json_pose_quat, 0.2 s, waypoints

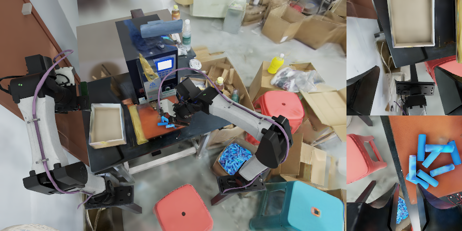R 254 -25 179, 8 61 -78, 99 1 11, 28. L 276 353 317, 50 3 -87, 2 -100 -2, 87. Camera -150 12 887, 53 -4 -85, -10 -100 -2
{"right": {"position": [0.254, -0.025, 0.179], "rotation": [0.195, -0.652, -0.684, -0.264], "gripper": 0.028}, "left": {"position": [0.276, 0.353, 0.317], "rotation": [0.012, -0.966, -0.009, -0.256], "gripper": 0.087}}

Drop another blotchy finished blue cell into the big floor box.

{"right": {"position": [0.263, -0.012, 0.177], "rotation": [0.186, -0.649, -0.679, -0.288], "gripper": 0.027}}
